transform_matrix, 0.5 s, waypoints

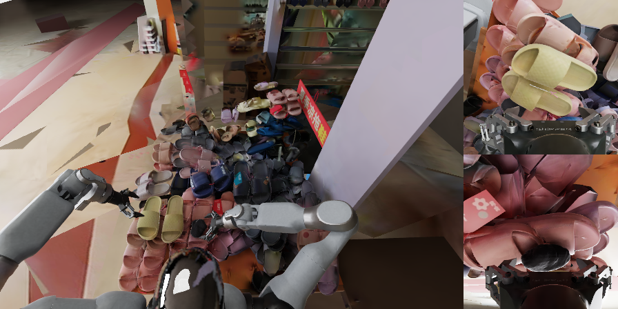R 384 38 267, 17 69 -71, -98 20 -5, 101. L 409 296 432, 22 -44 -87, 90 44 0, 101. Camera -101 -65 1274, 70 -5 -71, -4 -100 3
right matrix: -0.109 -0.979 0.173 0.384 -0.700 0.199 0.686 0.038 -0.706 -0.046 -0.707 0.267; gripper: 0.101
left matrix: -0.385 0.897 0.218 0.409 0.784 0.442 -0.435 0.296 -0.487 0.004 -0.874 0.432; gripper: 0.101

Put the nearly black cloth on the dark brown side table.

right matrix: -0.109 -0.980 0.169 0.388 -0.702 0.196 0.685 0.056 -0.704 -0.044 -0.709 0.248; gripper: 0.098
left matrix: -0.385 0.897 0.218 0.409 0.785 0.443 -0.434 0.296 -0.486 0.004 -0.874 0.432; gripper: 0.102
